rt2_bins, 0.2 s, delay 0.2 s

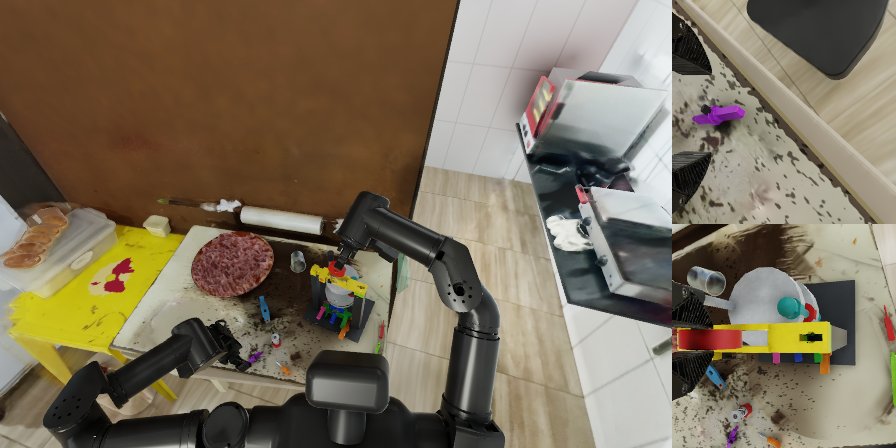R 482 21 372, 9 24 -97, -92 38 1, 18. L 284 345 80, 16 -20 -97, 78 62 0, 65. Camera -121 26 1207, 68 1 -73, 4 -100 2

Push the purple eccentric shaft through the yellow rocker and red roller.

0 128 128 128 128 128 128 255 128 128 125 134 118 128 171
